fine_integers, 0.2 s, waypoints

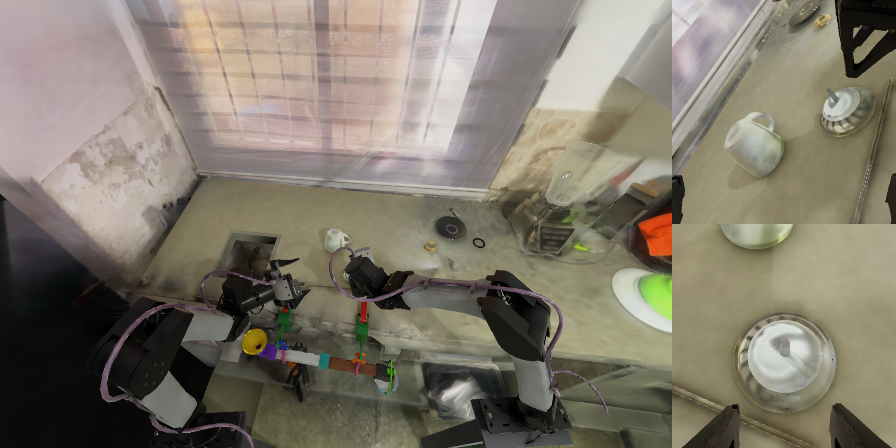R 372 -28 77, 68 16 -72, 25 -97 1, 40. L 344 150 142, 53 -82 -21, -72 -30 -63, 89. Camera -79 64 875, 64 -3 -77, -4 -100 0
37195,-2840,7733,-28171,-3633,-11403,3991,34448,15013,14179,15270,-17346,18372,8869

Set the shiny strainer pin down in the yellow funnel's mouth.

37561,-2398,8011,-27870,-3652,-11486,4042,32727,15380,19284,12602,-17719,21252,8937
